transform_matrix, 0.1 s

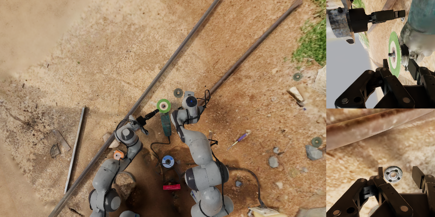R 637 -438 15, -1 1 -100, -22 98 1, 53. L 681 -226 100, 19 -97 -17, 10 19 -98, 40. Camera 609 -252 1548, 5 -2 -100, -39 -92 0
right matrix: -0.976 -0.219 -0.005 0.637 -0.219 0.976 0.005 -0.438 0.004 0.006 -1.000 0.015; gripper: 0.053
left matrix: -0.976 0.098 0.194 0.681 -0.173 0.188 -0.967 -0.226 -0.131 -0.977 -0.167 0.100; gripper: 0.040

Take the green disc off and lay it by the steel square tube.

right matrix: -0.973 -0.232 0.009 0.638 -0.232 0.973 0.011 -0.437 -0.012 0.009 -1.000 0.011
left matrix: -0.978 0.089 0.188 0.686 -0.166 0.206 -0.964 -0.229 -0.125 -0.975 -0.186 0.095
